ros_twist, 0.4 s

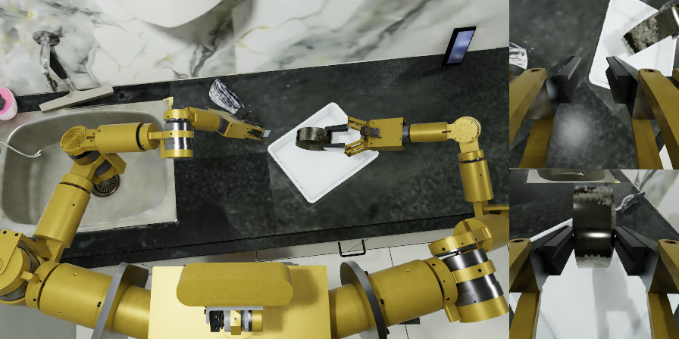R 450 -255 155, 17 83 -53, 98 -15 9, 43. L 466 -45 190, 27 -50 -82, -61 -75 25, 29. Camera -34 -29 1328, 31 0 -95, -1 -100 -1

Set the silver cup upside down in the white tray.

right_twist: {linear: {x: -0.002, y: 0.003, z: -0.046}, angular: {x: -0.38, y: -1.61, z: 0.85}}
right_gripper: {position: 0.000}
left_twist: {linear: {x: 0.000, y: 0.000, z: 0.000}, angular: {x: 0.00, y: 0.00, z: 0.00}}
left_gripper: {position: 0.030}
